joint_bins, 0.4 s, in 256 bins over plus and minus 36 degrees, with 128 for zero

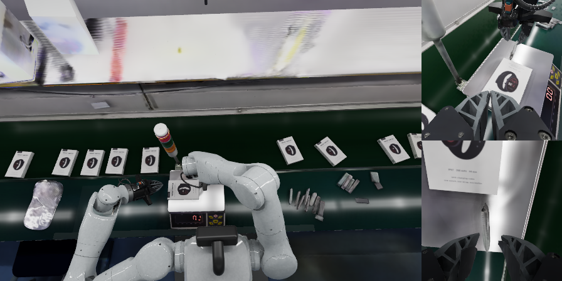R joints -131 103 131 -97 104 43 35, 332 27 171, 1 -16 -99, 100 3 1, 31. L joints -9 25 7 -127 -51 27 -59, 293 255 239, 35 -65 -67, -88 -47 0, 0. Camera 50 6 1267, 41 0 -91, -3 -100 -2

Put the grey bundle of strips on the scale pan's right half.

138 81 73 116 164 114 95 103 128 128 128 128 128 128 128 0
